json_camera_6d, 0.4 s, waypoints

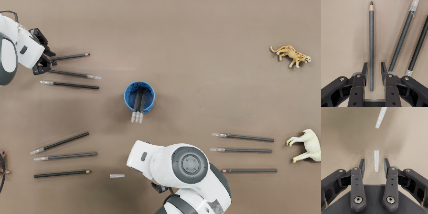R -41 183 841, -29 23 93, -38 -92 11, 39. L -338 -149 878, 16 9 98, 15 98 -12, 27. Camera 883, 1 -12 -99
{"right": {"position": [-0.041, 0.183, 0.841], "rotation": [-0.878, 0.326, -0.351, -0.384, -0.917, 0.109], "gripper": 0.039}, "left": {"position": [-0.338, -0.149, 0.878], "rotation": [0.975, -0.171, -0.145, 0.154, 0.981, -0.120], "gripper": 0.027}}

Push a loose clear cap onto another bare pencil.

{"right": {"position": [-0.045, 0.181, 0.854], "rotation": [-0.875, 0.328, -0.357, -0.387, -0.916, 0.106], "gripper": 0.040}, "left": {"position": [-0.338, -0.154, 0.893], "rotation": [0.975, -0.171, -0.144, 0.154, 0.981, -0.121], "gripper": 0.028}}
